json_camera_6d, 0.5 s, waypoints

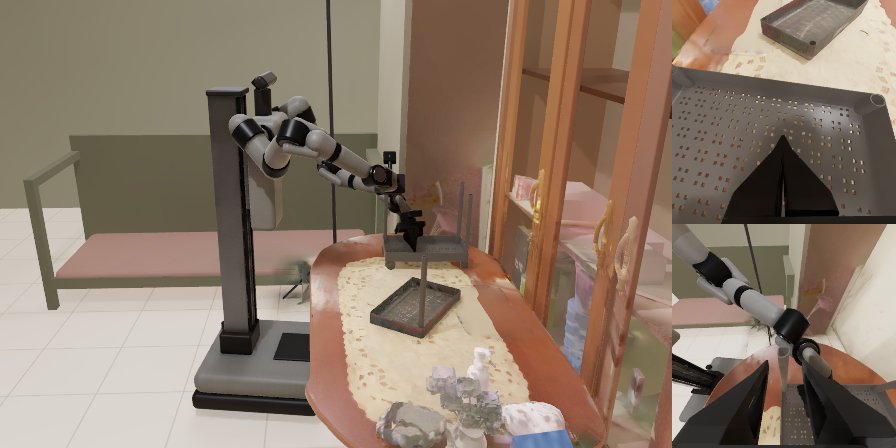R 180 -127 2064, 0 9 100, 100 0 0, 40. L 275 86 2074, 13 87 -48, -99 6 -15, 0. Base. Camera 842, 0 -94 -34
{"right": {"position": [0.180, -0.127, 2.064], "rotation": [0.004, -0.996, 0.088, 1.000, 0.004, -0.003], "gripper": 0.040}, "left": {"position": [0.275, 0.086, 2.074], "rotation": [0.103, -0.492, -0.865, -0.986, 0.065, -0.154], "gripper": 0.000}, "base": [0.000, 0.000, 0.000]}

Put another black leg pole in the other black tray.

{"right": {"position": [0.179, -0.129, 2.078], "rotation": [0.006, -0.997, 0.077, 1.000, 0.006, 0.000], "gripper": 0.000}, "left": {"position": [0.272, 0.093, 2.082], "rotation": [0.123, -0.471, -0.874, -0.984, 0.055, -0.168], "gripper": 0.000}, "base": [0.000, 0.000, 0.000]}
